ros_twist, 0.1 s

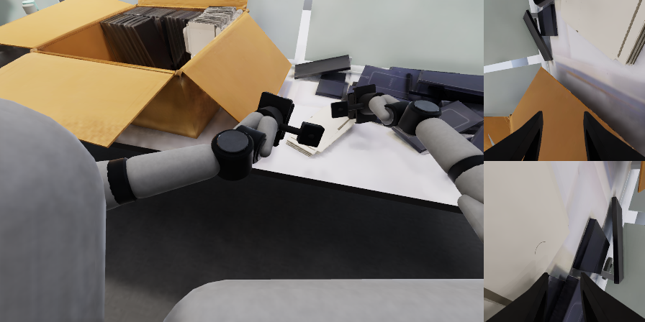R 720 -262 45, 80 24 -56, 53 16 83, 28. L 546 -29 136, 82 -41 -41, -33 25 -91, 36. Base. Camera 65 61 471, 70 1 -72, 0 -100 -1

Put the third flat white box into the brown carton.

right_twist: {linear: {x: 0.000, y: 0.000, z: 0.000}, angular: {x: 0.00, y: 0.00, z: 0.00}}
right_gripper: {position: 0.029}
left_twist: {linear: {x: -0.010, y: -0.068, z: -0.143}, angular: {x: -0.18, y: -0.07, z: -0.22}}
left_gripper: {position: 0.037}
cmd_vel: {linear: {x: 0.000, y: 0.000}, angular: {z: 0.00}}
